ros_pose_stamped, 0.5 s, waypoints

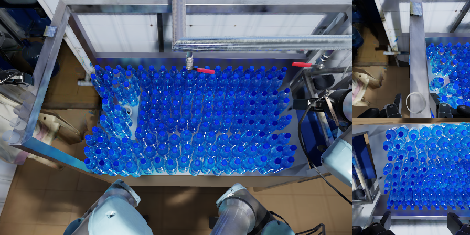R 370 -379 518, 48 -3 -88, 3 100 -2, 88. L 448 496 510, 44 1 -90, 0 -100 0, 48. Camera 82 2 1064, 41 1 -91, 1 -100 -1
right_pose: {position: {x: 0.3699, y: -0.3791, z: 0.5183}, orientation: {x: 0.013, y: 0.969, z: -0.011, w: 0.247}}
right_gripper: {position: 0.0876}
left_pose: {position: {x: 0.4480, y: 0.4960, z: 0.5096}, orientation: {x: -0.974, y: -0.001, z: -0.226, w: 0.003}}
left_gripper: {position: 0.0477}

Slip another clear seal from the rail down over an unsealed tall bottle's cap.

left_pose: {position: {x: 0.4483, y: 0.4960, z: 0.4938}, orientation: {x: -0.974, y: -0.002, z: -0.226, w: -0.002}}
left_gripper: {position: 0.0064}
